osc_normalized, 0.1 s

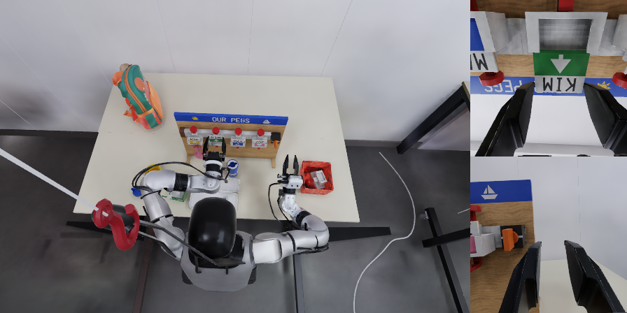R 339 -246 208, 89 -3 45, 0 -100 -5, 21. L 376 39 257, 100 -1 5, 1 100 0, 47. Camera -107 -45 1069, 46 1 -89, 4 -100 1

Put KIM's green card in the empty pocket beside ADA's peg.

[0.000, 0.000, 0.000, 0.000, 0.000, 0.000, 0.45, 0.004, 0.002, -0.015, 0.000, 0.000, 0.000, 0.93]
